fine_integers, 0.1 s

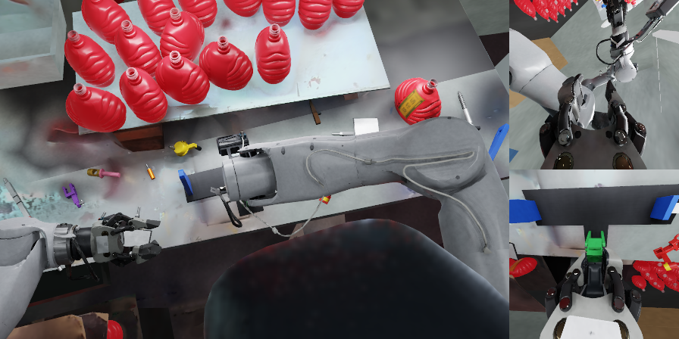R 419 -17 102, 17 1 -99, -1 -100 -2, 26. L 337 188 251, -15 -98 -16, 86 -21 47, 38. Camera 163 35 1042, 31 -8 -95, -26 -97 0
41857,-1689,10210,-31160,247,-2693,2630,33703,18758,25055,16261,8100,-8868,3756

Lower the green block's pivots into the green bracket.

41328,-1689,10057,-30976,96,-4325,0,33677,18744,25038,16266,8105,-8887,3854
